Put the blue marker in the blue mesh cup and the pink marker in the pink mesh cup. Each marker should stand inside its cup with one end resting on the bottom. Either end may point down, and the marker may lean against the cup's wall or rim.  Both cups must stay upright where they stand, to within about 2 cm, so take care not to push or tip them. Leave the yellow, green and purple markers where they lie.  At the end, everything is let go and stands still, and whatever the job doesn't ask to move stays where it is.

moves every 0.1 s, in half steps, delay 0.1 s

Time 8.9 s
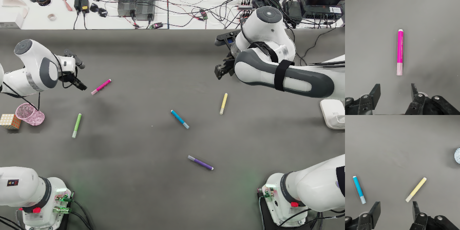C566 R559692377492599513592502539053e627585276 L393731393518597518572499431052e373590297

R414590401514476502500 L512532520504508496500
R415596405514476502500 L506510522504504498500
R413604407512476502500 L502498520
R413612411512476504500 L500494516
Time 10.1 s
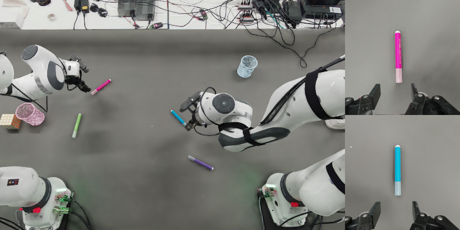C566 R530735345483596520575500566053e611591292 L395735396520596520570500428052e372592302

R486502508
R488496506
R490496504
R490496502
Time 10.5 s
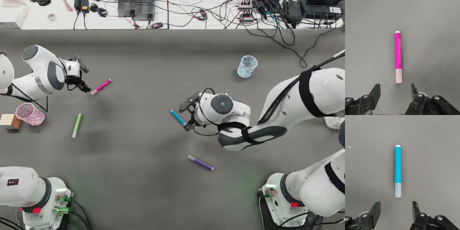C566 R529736346483596520575500566053e609592294 L395735396520596519570500428052e372592303

R492496502
R492498502
R496498502
hold
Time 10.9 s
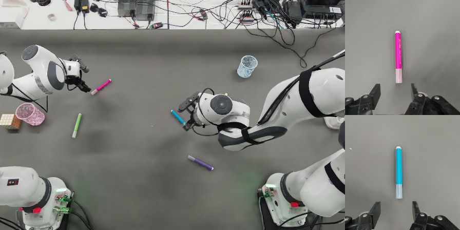C566 R528736346482596521576500565053e609592294 L395735396520596519570500428052e372592303

hold
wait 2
R494522508 L508520506
R488542514 L516540510
R482560520 L522560516
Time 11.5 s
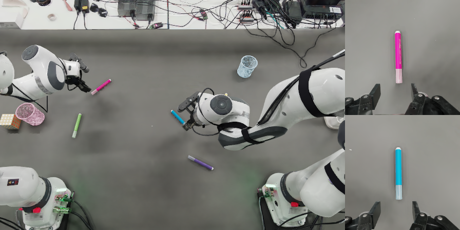C566 R528737347482596522576499565053e607593295 L395736396520596520570500428052e372593305

R480570520498498500500 L524570518500498498500
R478566520 L524568520
R480554516 L520556518
R484542514 L514544514
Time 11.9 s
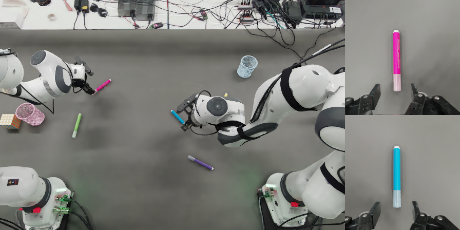C566 R526747349482596521576500565053e601598301 L398746398520596520571500429052e372598312

R488530510 L510532512
R490522506 L508524508
R492518504 L508520506
R494516504 L508520504
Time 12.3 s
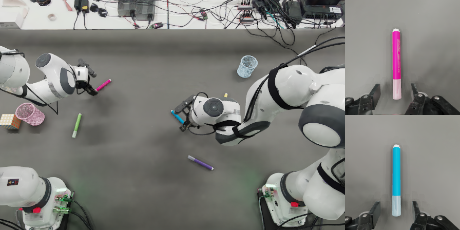C566 R525751350482596521576500566053e597601304 L399750399520596520571500429052e372601317

R496516504 L506520502
R496518504 L506522502
R496514502 L504516502
R496508502 L504510502
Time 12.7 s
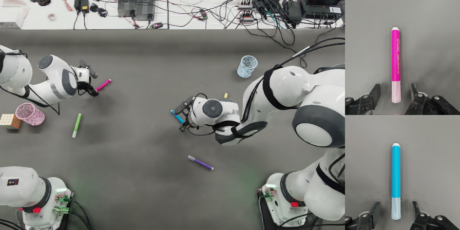C566 R525754350482596521575500566053e595603304 L399753400520596520571500429052e372603318

R496502502 L504506502
hold
R498496502
hold
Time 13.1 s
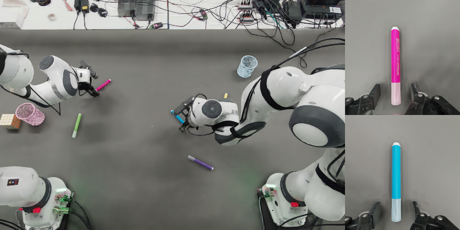C566 R524754351482596521575500566053e594603305 L400754400520596520571500429052e372603319

hold
hold
R500498500500500500460 L500500500500500502460
R500498500500500500460 L500500500500500502460
R500498500500500500460 L500500500500500502460
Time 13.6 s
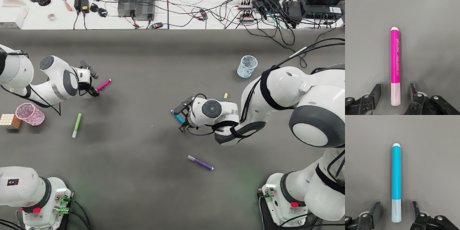C566 R524754351482596521575500566038e594603305 L400754400520596520570500429034e372603319

R502498500500500500462 L498500500500498502466
R502498498500500500476 L496502498498498502482
R502498498500500500485 L496502498498498500484
R502498498500500500485 L496502496498498500484
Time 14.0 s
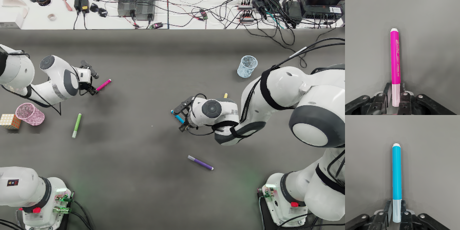C566 R524754351482596521575500566016e594603305 L400753400520596520570500429016e373603319

R502498498500500500485 L496502496498498500484
L496502496
L496502496
L498502496
L498502494
R502478500 L498484494
R504460500 L496466494496498502490
R512428508494492494490 L488426490488502510490
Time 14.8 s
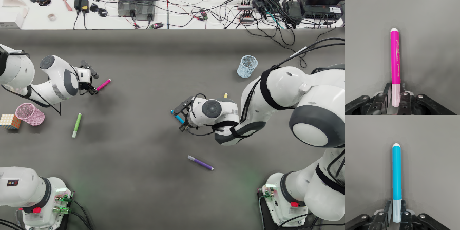C566 R524754351482596521575500566016e595603305 L400753400520596520571501429016e373603319

R520426510494492492490 L490428488488502510490
R536400519488484486490 L488394486484504516490
R561384533482476478490 L472364472476508528490
R562404525482476478490 L474386472480506524490
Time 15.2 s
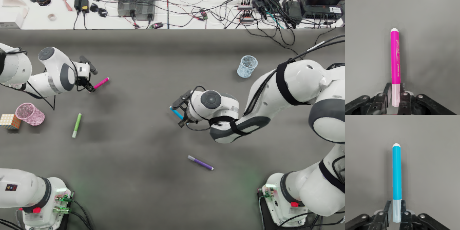C566 R525742354485598515572500569016e605598304 L398744400513599511569499428016e377598312

R571388539476468474490 L457368467474506532490
R583390555472462468490 L435366453469508538490
R593382571467454463490 L411360441461510545490
R601384590467452461490 L389360436461510549490
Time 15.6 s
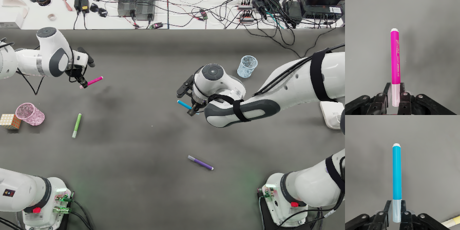C566 R537729361499600506562496578016e614593300 L392729395499600497567498426016e378593303

R603394598465452461490 L377366432461510551490
R604412600465452459490 L365384426461512553490
R606428610469452458490 L359396422461512555490
R606450620471452456490 L355412420463512555490
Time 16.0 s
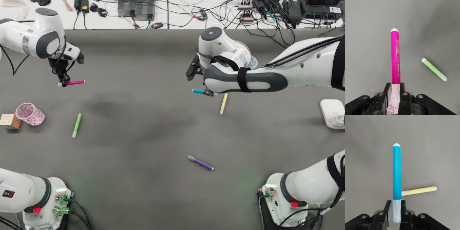C566 R557711376524597496542494591016e616593302 L374711385474594476563498422016e376590298

R606464624473452454490 L353420420463512555490
R608474626475452452490 L349430418465512557490
R608476626477452452490 L347436416465512557490
R608480626479452450490 L355450422469512554490
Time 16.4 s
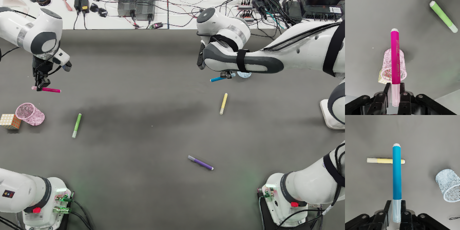C566 R577702394550587497519493598016e615599312 L352701373449577461559498420016e376590297

R612480626483452450490 L367466424471512550490
R614484626487452450490 L391478436477510540490
R618488624489454448490 L409486449484508530490
R612494612491458452490 L435490465492506520490
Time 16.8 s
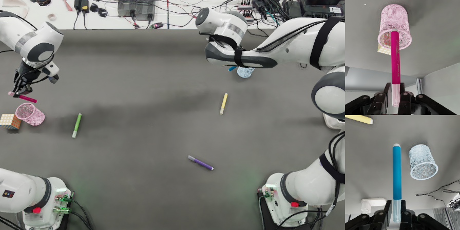C566 R596697415571570510494493600016e613605319 L335697362433558453556498417016e375590297

R602502602493462456490 L450488477496504514490
R579510583490470470490 L466486487498504510490
R563516565490478478490 L476486494500504508490
R541516541490486488490 L480486498500504508490
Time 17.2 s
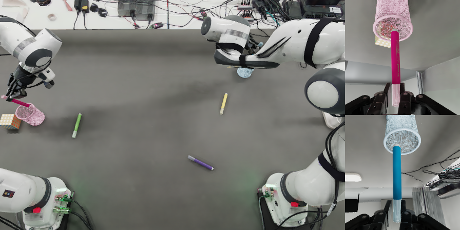C566 R614695432582551524475494597016e613608323 L329698359430553452556498417016e374590298

R526516526490490494490 L482486498500504506490
R512516514488492498490 L482486498500504506490
R504516506488494498490 L482486498500504506490
R502516502488496498490 L486488496500502506490
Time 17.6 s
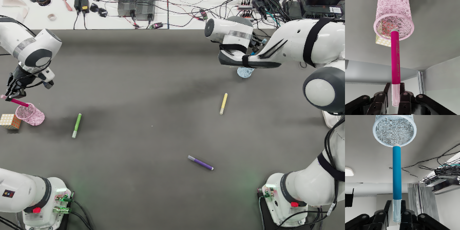C566 R617695435583549526473494596016e613609324 L328697359429552452555499416016e374590298

R502518502488496500490 L492490494
R502518502488496500490 L498492496
R502518502488496500490 L502494498
R500516502490496500490 L502496498
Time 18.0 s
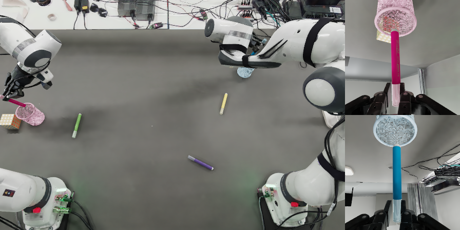C566 R617695435583549526472496596016e613609325 L327697359428550452555499416016e374590298

R500514502492498500490 L502496498
R500510502 L500496498
R498504502
hold
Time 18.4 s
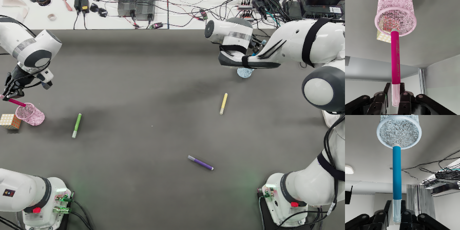C566 R618697435583549526470500596016e613609325 L327696359428550453555500416016e374590297

R496498502
hold
hold
hold
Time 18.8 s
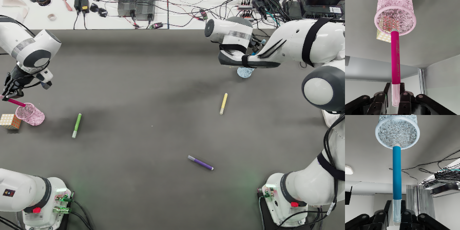C566 R617697436583550526470500595016e614610326 L327696358428551453555500416016e374590297

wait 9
R502520498 L494522498
R504540500 L486540494
R504568500 L484570494
R504590502 L482592494
R502582506 L484588498
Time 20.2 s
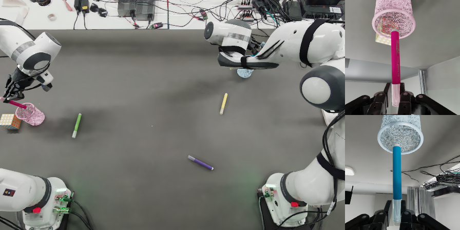C566 R618704435583550524471503596016e613612328 L326701357428552454554499416016e374590298

R502582510506500502490 L488590502
R502572514508500502490 L490584506
R500564516510498500490 L492578508
R500548518510498500490 L492564506
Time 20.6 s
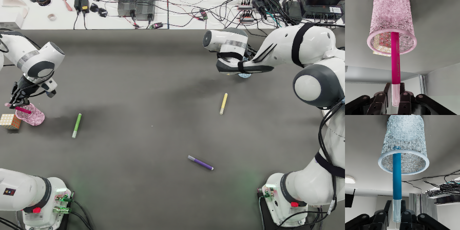C566 R618715434583551522472504596016e612616331 L325712356428551453554499416016e374593304

R500540518510496498490 L492554508
R498530518510496498490 L494546508
R498526518510496498490 L494542510
R498522518510496498490 L494538510
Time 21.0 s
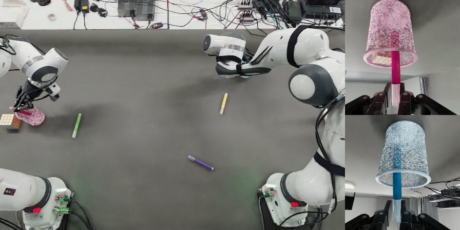C566 R618722434583552521473504596016e612620334 L325719356428551453554499416016e375596308

R498520518510496498490 L492534512
R498514518510494498490 L492528512
R498514518510494498490 L492528512
R498514516510494496490 L494528512
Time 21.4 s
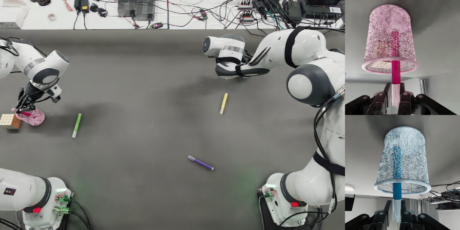C566 R618725434583552521473504596016e612622335 L325722355428551453554498416016e375597310

R500514516510496496490 L494530512
R498512516510496496490 L494526514
R498506516510496498490 L494522514
R498502516510496498490 L494518514
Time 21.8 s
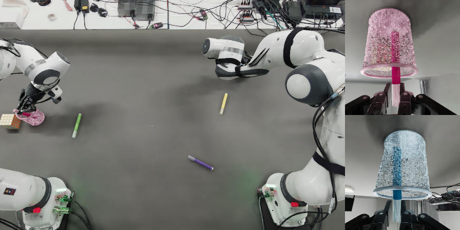C566 R618727434583552521473504596016e611622335 L325724355428551453554498416016e375598311

R498498516510494498490 L494514514
R498498516510494496490 L494514514
R498498516510496496490 L494512512
R498498510508496498490 L496510508
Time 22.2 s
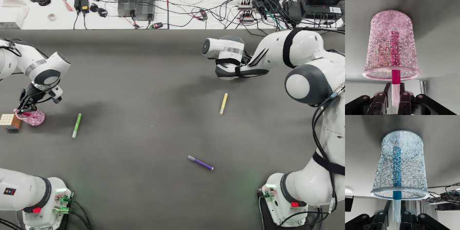C566 R618727435583551523472502596016e611623335 L325725357428551453554499416016e376599313

R498500504506498498490 L496506504
hold
hold
L500496498
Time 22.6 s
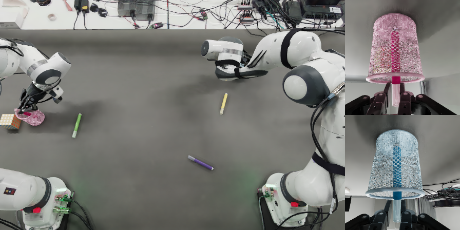C566 R618727436583550525471499596016e610623335 L324726357428550453555500416016e376600314

L500494498
L500496498
L502496498
L502496498
L502496498
L502496498
L502496498
L502496498
L502496498
L502496498
L502496498
L502496498
L502498496
